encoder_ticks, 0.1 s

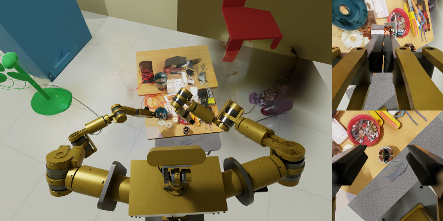R joints -34 101 49 -60 7 114 92, 443 -123 207, 24 -25 -94, -66 -75 3, 57. L joints 41 68 -29 -80 -59 51 -51, 507 75 160, 21 -64 -74, -23 -77 60, 1. Camera -156 23 1404, 50 0 -87, -4 -100 -2
1665,3198,2608,1368,2131,3347,3095,57,2517,2820,1724,1143,1382,2627,1473,1

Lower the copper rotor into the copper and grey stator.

1662,3196,2609,1371,2132,3342,3092,57,2539,2781,1667,1140,1313,2576,1514,0
